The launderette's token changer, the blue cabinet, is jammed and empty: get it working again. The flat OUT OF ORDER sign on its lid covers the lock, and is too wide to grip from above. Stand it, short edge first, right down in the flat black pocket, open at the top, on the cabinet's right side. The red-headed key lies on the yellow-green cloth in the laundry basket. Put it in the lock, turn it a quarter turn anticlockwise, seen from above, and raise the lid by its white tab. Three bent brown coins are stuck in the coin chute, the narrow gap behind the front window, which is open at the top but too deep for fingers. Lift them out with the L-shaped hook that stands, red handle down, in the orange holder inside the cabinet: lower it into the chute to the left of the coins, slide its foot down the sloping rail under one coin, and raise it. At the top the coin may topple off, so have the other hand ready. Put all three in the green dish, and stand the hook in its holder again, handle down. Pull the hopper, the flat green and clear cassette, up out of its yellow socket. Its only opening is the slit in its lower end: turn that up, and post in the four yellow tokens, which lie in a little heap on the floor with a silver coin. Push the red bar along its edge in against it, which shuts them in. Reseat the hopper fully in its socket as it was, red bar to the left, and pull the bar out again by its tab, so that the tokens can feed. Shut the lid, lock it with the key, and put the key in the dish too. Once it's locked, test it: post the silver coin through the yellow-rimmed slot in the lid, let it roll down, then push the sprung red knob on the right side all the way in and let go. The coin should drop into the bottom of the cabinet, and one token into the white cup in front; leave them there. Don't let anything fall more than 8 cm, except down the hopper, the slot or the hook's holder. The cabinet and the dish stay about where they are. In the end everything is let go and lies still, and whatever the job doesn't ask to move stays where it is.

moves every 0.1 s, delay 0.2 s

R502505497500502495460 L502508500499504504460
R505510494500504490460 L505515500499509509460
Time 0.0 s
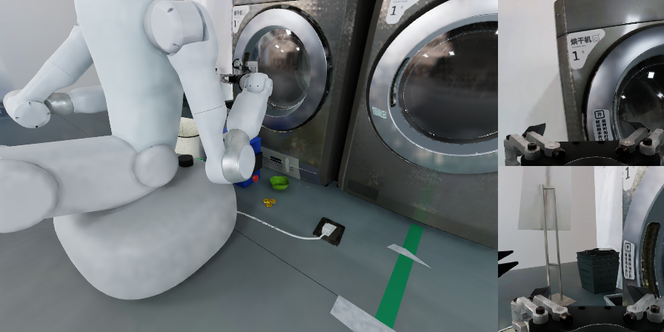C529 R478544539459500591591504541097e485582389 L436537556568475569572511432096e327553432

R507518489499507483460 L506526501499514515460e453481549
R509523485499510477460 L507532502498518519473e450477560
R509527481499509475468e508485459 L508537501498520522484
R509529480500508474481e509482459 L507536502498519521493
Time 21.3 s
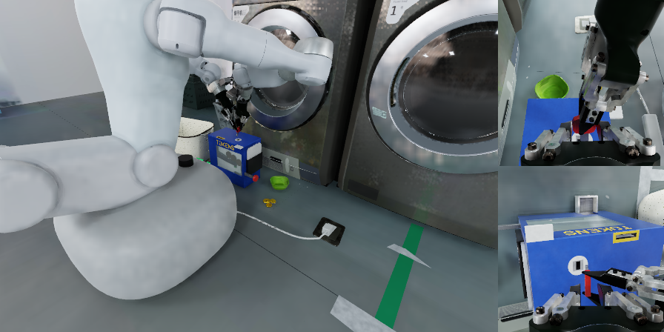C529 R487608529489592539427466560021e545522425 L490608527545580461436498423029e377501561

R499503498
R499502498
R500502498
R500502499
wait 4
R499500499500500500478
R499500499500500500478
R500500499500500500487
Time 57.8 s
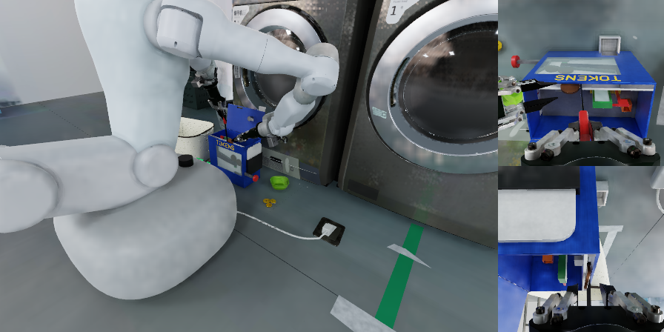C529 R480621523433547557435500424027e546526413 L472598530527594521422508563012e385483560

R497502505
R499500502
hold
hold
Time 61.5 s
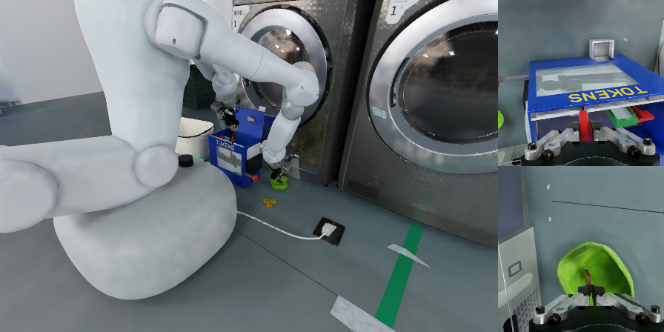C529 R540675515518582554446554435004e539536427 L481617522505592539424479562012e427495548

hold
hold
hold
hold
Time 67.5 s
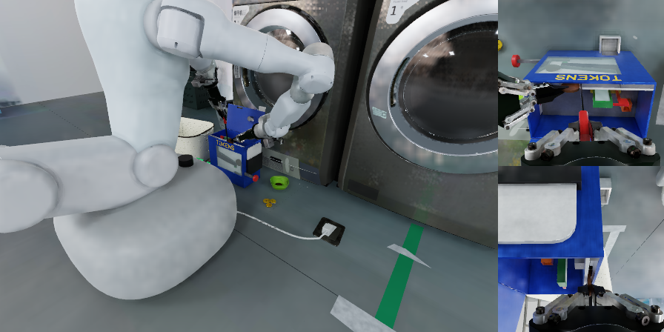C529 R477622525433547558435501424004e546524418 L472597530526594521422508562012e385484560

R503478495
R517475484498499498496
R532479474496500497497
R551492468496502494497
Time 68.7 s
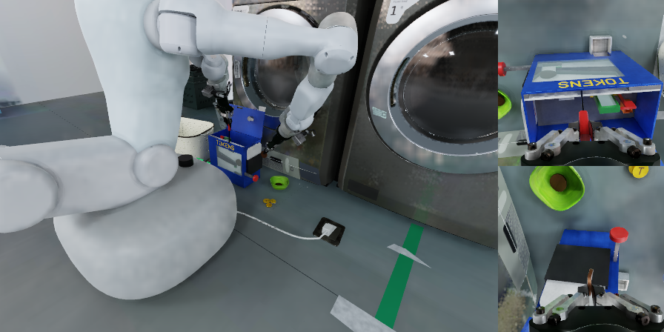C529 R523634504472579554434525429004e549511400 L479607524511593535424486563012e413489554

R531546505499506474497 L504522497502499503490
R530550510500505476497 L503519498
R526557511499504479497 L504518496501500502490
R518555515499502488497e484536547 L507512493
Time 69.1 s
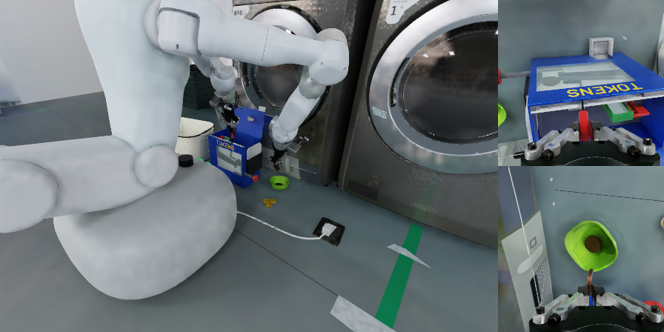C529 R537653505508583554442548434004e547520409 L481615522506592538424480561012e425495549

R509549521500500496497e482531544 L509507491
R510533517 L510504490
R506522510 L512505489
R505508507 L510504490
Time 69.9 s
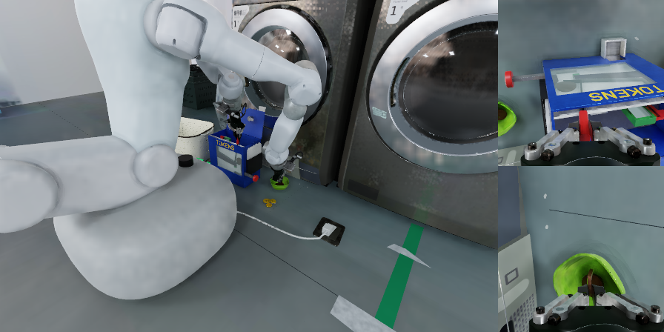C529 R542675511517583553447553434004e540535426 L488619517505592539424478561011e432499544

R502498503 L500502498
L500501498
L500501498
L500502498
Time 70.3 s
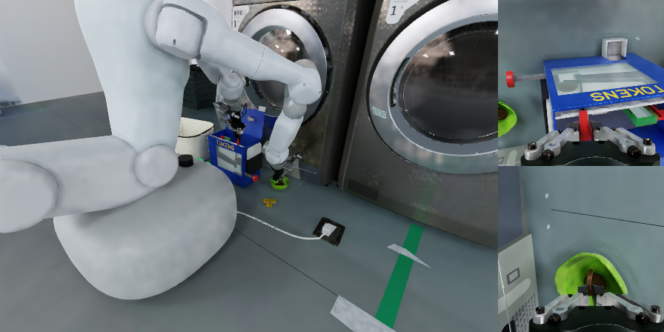C529 R542675512517583553446553435004e540535426 L488619517505592539424478561011e433499544

hold
hold
hold
hold
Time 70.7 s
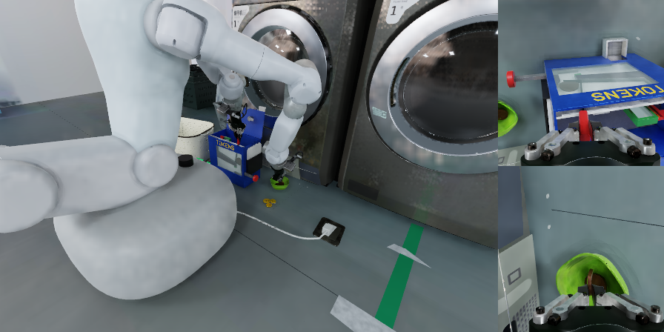C529 R542675512518583553446554435004e540535426 L488619517505592539424478561011e433500544

hold
R500500500500500500525
R500500500500500500525
R500500500500500500519
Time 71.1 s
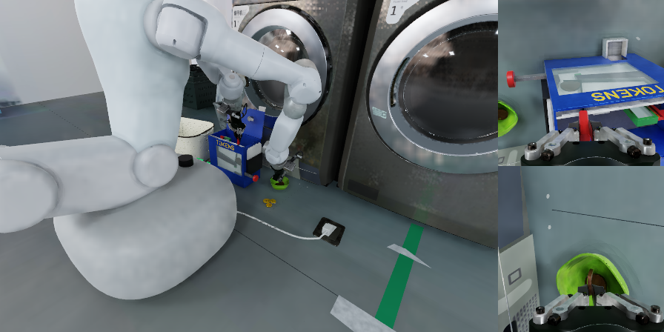C529 R542675512518583553446554435008e540534427 L488619517505592539424478561011e433500544

R500501499500500500505
hold
hold
hold
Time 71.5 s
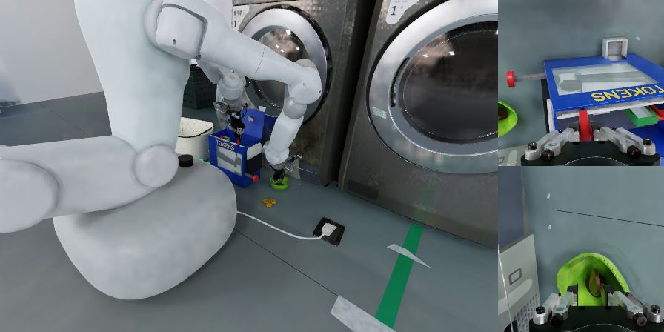C529 R542675512518583554446554435027e541533425 L488619517505592539424478561011e430499546

R498489495 L495500503497500496490
R497477491 L491498506494500492490
R492457486501500503500 L484497512490500489490
R486444480500499506500 L481496514488500486490
R476441481500497515500 L484490512491500489490e440497525
R467445487501495524500 L488483508495500494490e457495515
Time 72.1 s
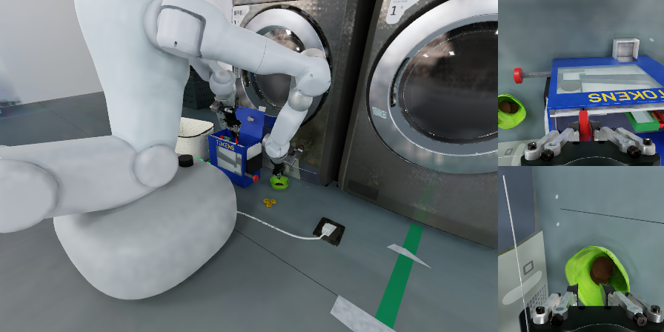C529 R540659508515583554445552435027e545523418 L484619520521594526422500563011e417498553

R467449490501495526500e507464468 L497477501497501496490
R470451492502495526500e504473473 L499475501
R469453493502494527500 L498474501
R470454492501494527500 L496475503499500499490
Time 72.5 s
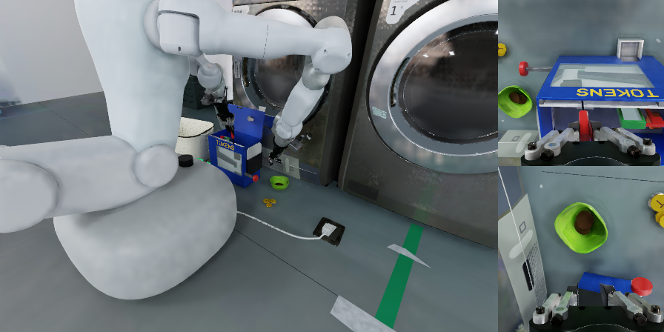C529 R524638504478581554435530430027e550509406 L481611522526594522422507563011e401495559

R468454502502495525500 L491479507
R463457509503496525500 L487482511
R453473521505496520500 L485484512
R449489532507498514500 L484485512
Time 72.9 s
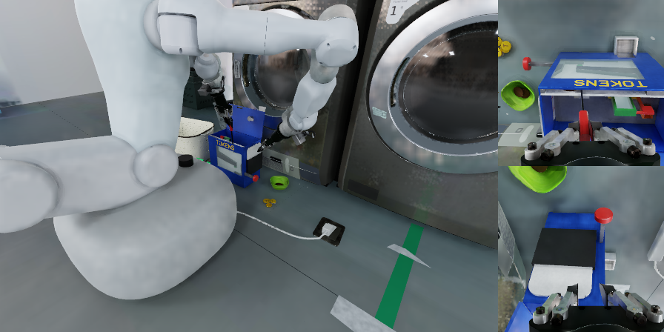C529 R508619503444564552434504425027e550507403 L478603525527594521422509563011e394490560

R448497534506498510500 L486488511e475497502
R455501532505499507500 L489490509e478499501
R470500524504499504500e495522514 L495494504
R480500514503499503500e496517505 L498496501
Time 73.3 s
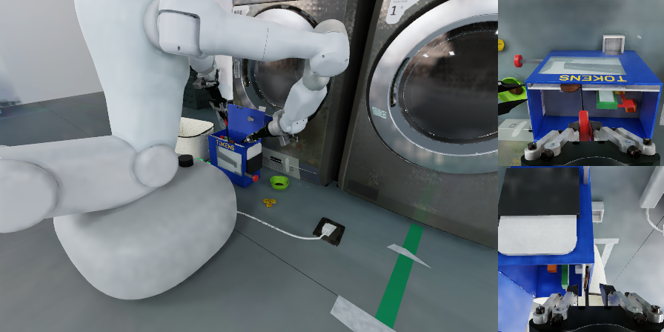C529 R489617515434550556435500424027e549514410 L473598530527594521422509562011e385487560

R494498508 L500498500
R498499504 L500498500
hold
hold
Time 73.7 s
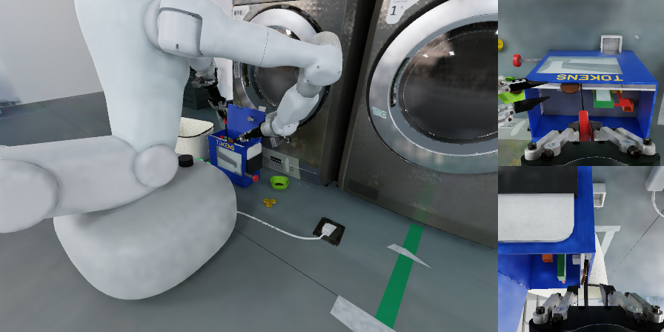C529 R484618518432547557436500423027e548519413 L472598530527594521422509562011e383487561

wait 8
R493505506
R487511512
R483512512
R485511511499500499500
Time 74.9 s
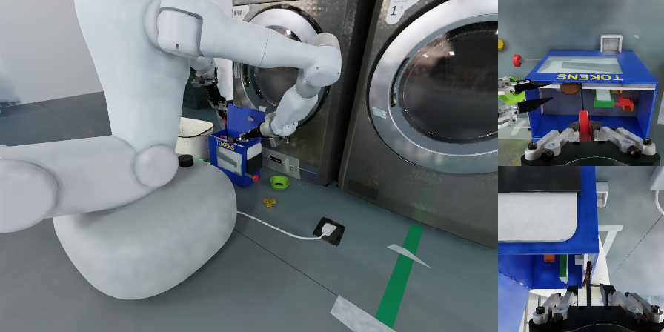C529 R481620521433547557436501424027e547520415 L472597530527594521422509563011e383487561

R492506507
R496501502
Re499504497
Re500503496
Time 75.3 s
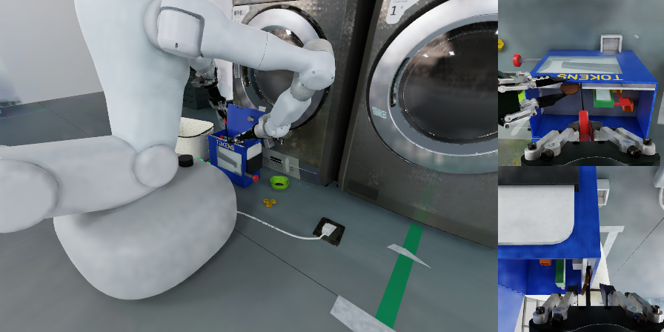C529 R478622524433547557436501424027e546523419 L472597530527594521422509563012e383487561

hold
hold
hold
hold
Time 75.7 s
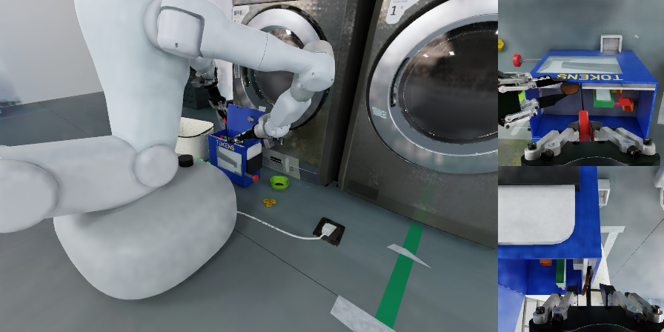C529 R478622524433548557435501424027e546523419 L472597530527594521422509563012e383487561

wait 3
R500500500500500500473
R500500500500500500473
R500500500500500500483
hold
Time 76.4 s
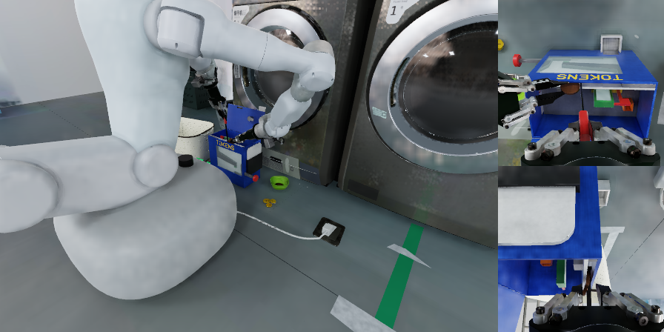C529 R477622524433548557436500423005e546523419 L472597530527594521422509563012e383487561

hold
hold
R503489499
R505478497
R520475486499500498496
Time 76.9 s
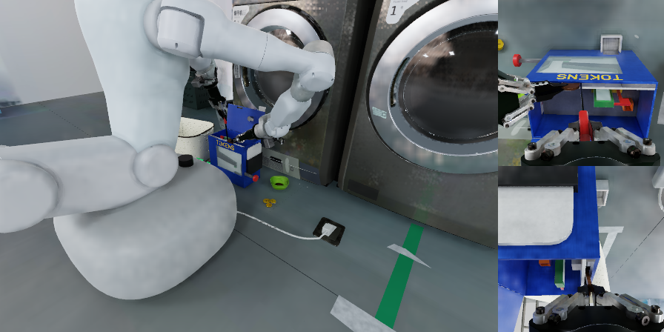C529 R478622523433548557435500424004e546522417 L472597530527594521422509563012e383487561

R533478476497500497496
R546493464495500495496 L498488501499500499490
R551504458494500493496 L497477503498500498490
R555519462494502487496 L493469507490500489490
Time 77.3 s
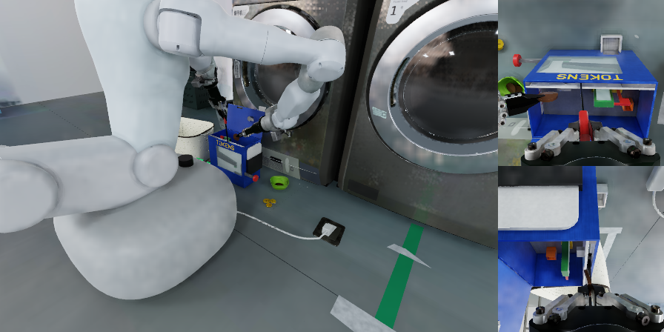C529 R490613516435553555436501423004e549514408 L472596530528594521423509563012e376487560

R556527469494504482496 L488468510483500480490
R545536480496505478496 L482475514480498476490
R538541490497505475497e499503494 L483483510478499475490
R528544495498505475497e499509503 L484491509477499475490e423529456
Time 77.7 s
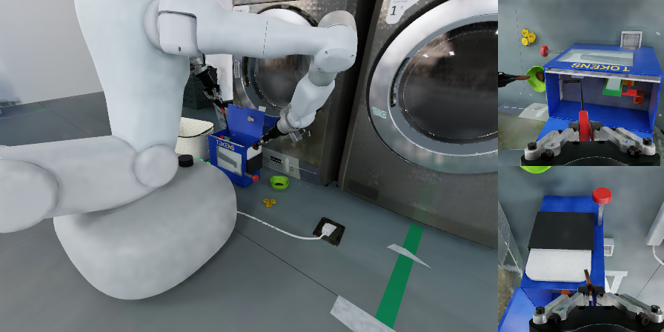C529 R514624504455571554433513427004e550509400 L469582534551586502430541558012e349490553

R525543500499505475497 L486495512478498475490e447522463
R522545499498504475497 L492498507482497474490
R520546499498504475497 L497500502485497472490
R518552503498504478497 L502504491488497471490
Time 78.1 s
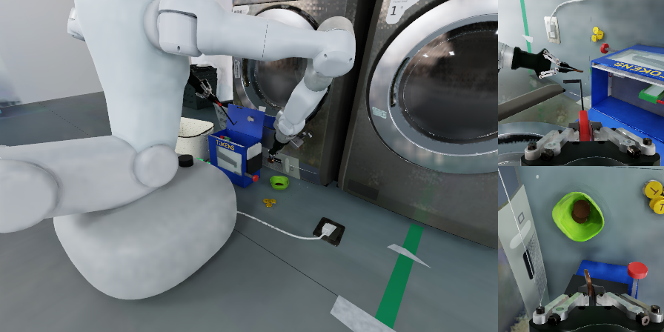C529 R529642504492583555437539433004e549514403 L466576536581555480455580540011e324498540

R518558508498503480497 L506507489492495472490
R512556514499501489497e484537546 L509508483495497477490
R505550518499500497497e483532542 L509509485496498481490
R506535514 L508507491497498488490
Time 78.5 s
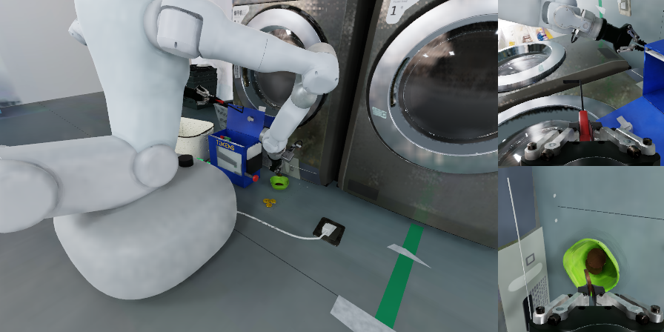C529 R537664506517582554445553436004e545526416 L470574531597514480492595529011e328503543

R502523509 L505508494498499494490e514517506
R501510504 L502503498499500497490e505510501
R500503502 L501502499
hold
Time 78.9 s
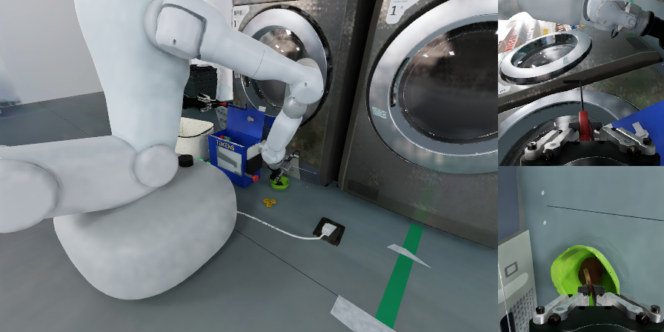C529 R539674511518583553446554435004e541534425 L472576529598501482504597526011e336509548

R498501500
R497501500
R497501500
R498501500
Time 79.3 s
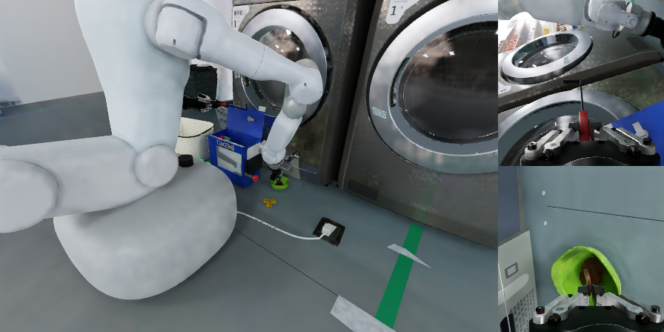C529 R539674511518583553446554435004e540534425 L472576529598501481504596526011e336509548

hold
hold
hold
hold
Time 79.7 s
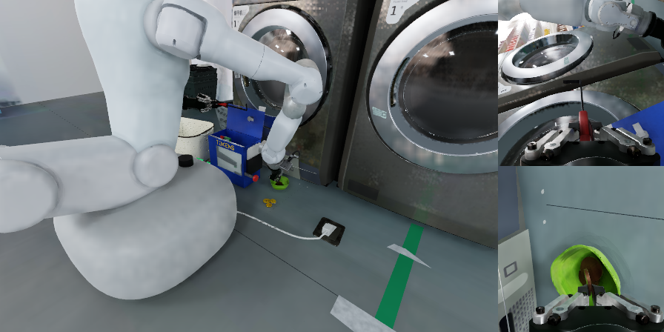C529 R538674511518583553446554435004e540534425 L472576528598501481504596526012e336509548

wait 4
R500500500500500500525
R500500500500500500525
R501500500500500500519
R501499500501500500505
hold
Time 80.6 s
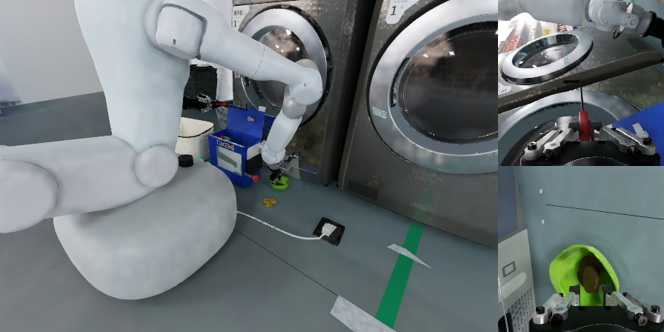C529 R538674511518583553446553435027e540534425 L472576528598501481504596526012e336509548

hold
hold
R498488496
R497477492
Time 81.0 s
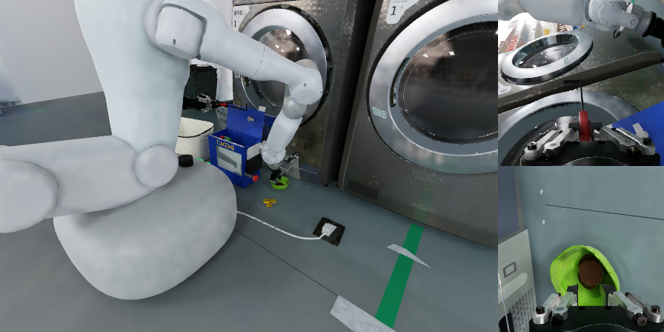C529 R538674511518583554446554435027e541533424 L472576528598501481504596526012e336509548

R494457486
R491443480
R485436483e517451473
R480436486e512453477
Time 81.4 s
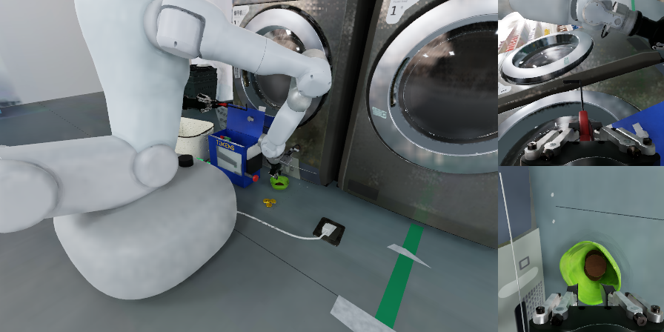C529 R537658506519582554446554436027e545523418 L472576528598501481504596526012e336509548

R476436489
R476437489
R476436492500498503500
R476436493501497505500
